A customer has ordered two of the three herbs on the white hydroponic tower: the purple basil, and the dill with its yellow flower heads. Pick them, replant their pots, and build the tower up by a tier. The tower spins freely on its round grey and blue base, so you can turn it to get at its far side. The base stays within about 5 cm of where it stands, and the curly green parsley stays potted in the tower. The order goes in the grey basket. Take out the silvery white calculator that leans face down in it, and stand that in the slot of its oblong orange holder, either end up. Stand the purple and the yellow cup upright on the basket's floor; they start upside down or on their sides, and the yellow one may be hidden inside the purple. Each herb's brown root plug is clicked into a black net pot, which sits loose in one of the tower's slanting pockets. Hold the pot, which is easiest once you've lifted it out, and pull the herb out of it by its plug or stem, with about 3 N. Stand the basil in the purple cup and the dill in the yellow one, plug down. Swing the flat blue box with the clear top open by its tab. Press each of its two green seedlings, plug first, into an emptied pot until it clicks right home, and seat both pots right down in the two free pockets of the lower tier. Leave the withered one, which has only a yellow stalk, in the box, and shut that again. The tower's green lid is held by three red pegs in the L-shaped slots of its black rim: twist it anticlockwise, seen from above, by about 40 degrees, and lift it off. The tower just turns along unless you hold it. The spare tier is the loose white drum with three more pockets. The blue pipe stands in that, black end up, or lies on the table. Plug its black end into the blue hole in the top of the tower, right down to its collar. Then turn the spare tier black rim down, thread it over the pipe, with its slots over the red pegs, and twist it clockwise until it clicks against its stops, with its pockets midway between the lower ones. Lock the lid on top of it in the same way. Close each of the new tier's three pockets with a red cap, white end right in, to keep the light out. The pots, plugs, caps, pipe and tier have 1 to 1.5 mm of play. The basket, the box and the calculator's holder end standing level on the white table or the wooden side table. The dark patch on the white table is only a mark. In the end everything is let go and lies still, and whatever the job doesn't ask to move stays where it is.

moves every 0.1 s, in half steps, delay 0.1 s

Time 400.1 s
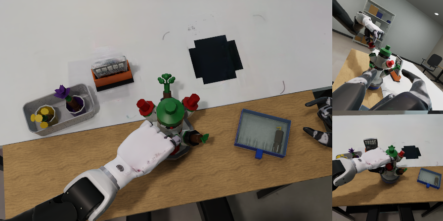C569 R575688320400496507508456590044e620725239 L501697305536590524571457556021e417701256

R516508498497504504500 L502510500e525536498
R512506500 L502508500498500500490e533544497
R506502499 L506504499
L504502499
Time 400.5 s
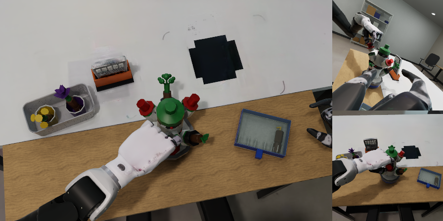C569 R577689319401495509510457590044e620726237 L501698305536590523571457556021e420705256

hold
hold
hold
hold
hold
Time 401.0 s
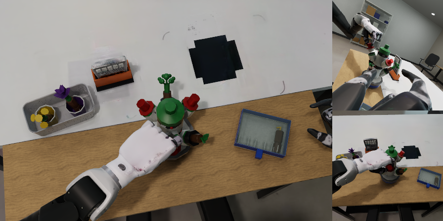C569 R577689319401494509510457590044e620726237 L501698305536590523571457556021e421707255

L499508504500498502490
L501516508
L501522510e523530493
L502524510500500502490e529538492
L503514507
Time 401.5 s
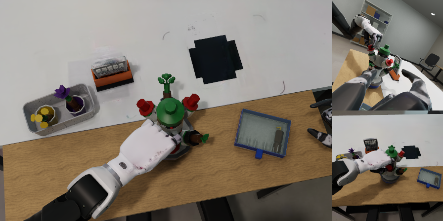C569 R577689319401494509510457590044e620726237 L501701307535590525571457556021e423710255

L501516508
L496518512
L494522513496496501490e519524493
L497516508e523526493
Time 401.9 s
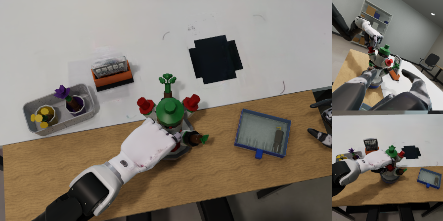C569 R577689319401494509510457590044e620726237 L500704309534591524571459557021e426713254

L503512507
L501514506
L501510504
L497508504
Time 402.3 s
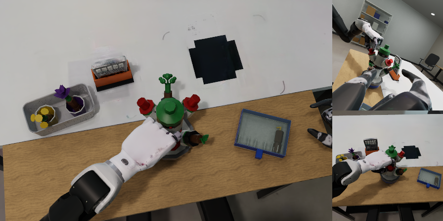C569 R577689319401494509510457590044e620726237 L501704309535590524571457556021e428715253

L497508506
L497508506
L497508504
L497508504
L497508506
L497508506
L497508504
L497508504
L497508504
L497508506
L497508506
L498506502
L498504502
L500502502500500500525
L498502502500500500525
L498504502500500500517
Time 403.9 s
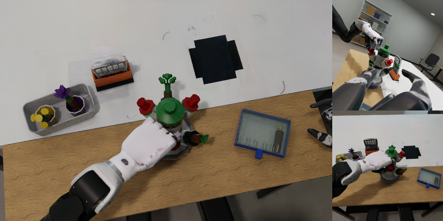C569 R577689319401494509510457590044e620726237 L501705310535591524571458557035e428716253

L500500498500500500505
hold
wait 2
L491474491
L480452485500500498500
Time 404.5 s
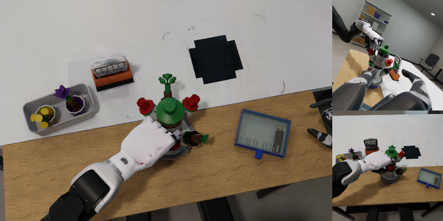C569 R577689319401494509510457590044e620726237 L501705309535591522571459558037e427715253

L462444484501496490500
L447448488503492482500
L435468488500488474500e478526446
L427486489497484467500e484546427
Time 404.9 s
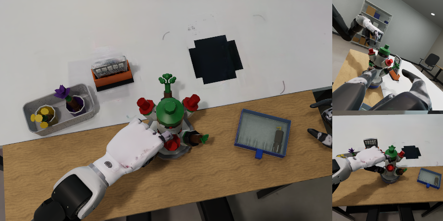C569 R577689319401494509510457590045e620726237 L491694306547585525561449560037e423716247

L425500487493484463500
L425504485493482463500
L423506487493482463500
L423506487493482463500
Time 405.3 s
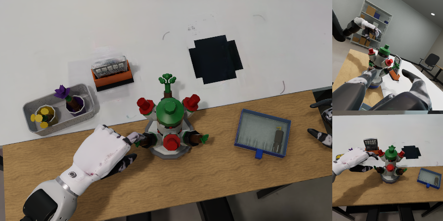C569 R577689319401494509510457590045e620726237 L478693303565570528539437567037e421723233

L421506486491482462500
L423506487493484463500
L425504487493484463500
L425504487494482461500
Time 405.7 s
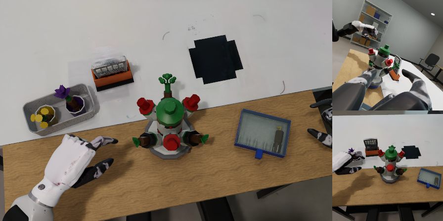C569 R577689319401494509510457590045e620726237 L466692301577555532518433572037e422728222

L427502487494482461500
L429502488494484461500
L429500488496484461500
L427500487496482461500
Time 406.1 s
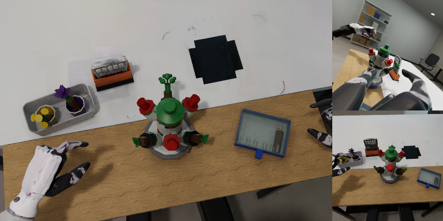C569 R577689319401494509510457590045e620726237 L451691299586532540490434574038e425732213

L455502491495488477500
L461502492497490479500
L459496492498492475500
L454498493498490475500
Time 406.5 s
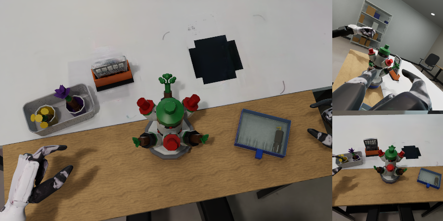C569 R577689319401494509510457590045e620726237 L443691297587519545475439575038e427734209

L472500496498494486500
L479500495500494488500
L479498495498494488500
L476498496498494488500
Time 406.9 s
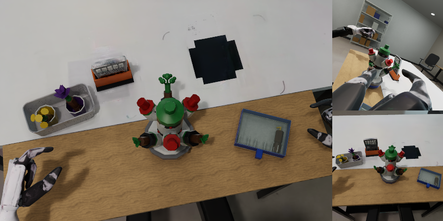C569 R577689319401494509510457590045e620726237 L439691297587512548467442575038e429735207

L480498497499496490500
L482498497499496490500
L482498495499496490500
L482496495499496490500
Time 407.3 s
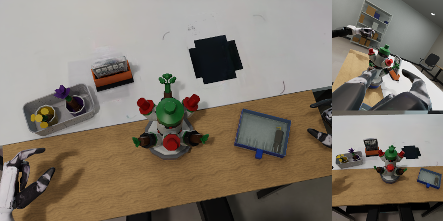C569 R577689319401494509510457590045e620726237 L436690296587507550462445574038e429735206

L486498498499496492500e494496487
L492498499501498494500e494496489
hold
hold
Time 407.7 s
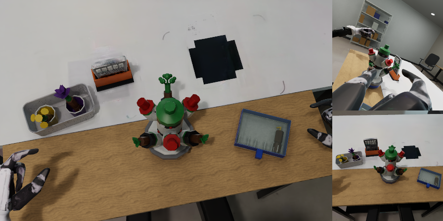C569 R577689319401494509510457590045e620726237 L434690296586504551458446573038e429735205

hold
hold
hold
hold
hold
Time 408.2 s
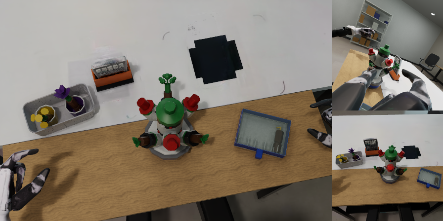C569 R577689319401494509510457590045e620726237 L434690296586504551459446573038e429735205

hold
hold
hold
hold
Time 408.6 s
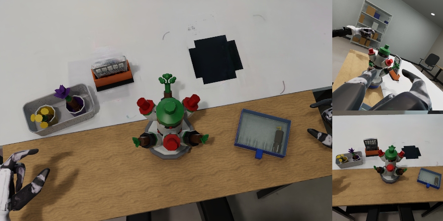C569 R577689319401494509510457590045e620726237 L434690296586504551459446573038e429735205

hold
hold
hold
hold
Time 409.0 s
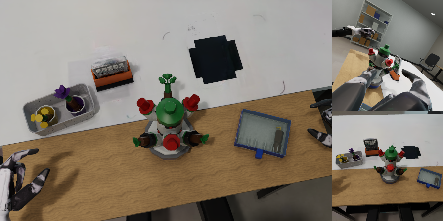C569 R577689319401494509510457590045e620726237 L434690296586504551459446573038e429735205

hold
hold
hold
hold
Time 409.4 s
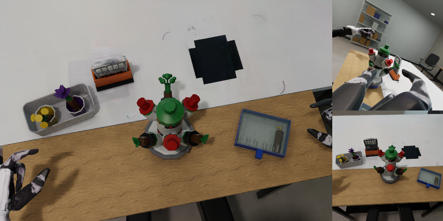C569 R577689319401494509510457590045e620726237 L434690296586504551459446573038e429735205

done
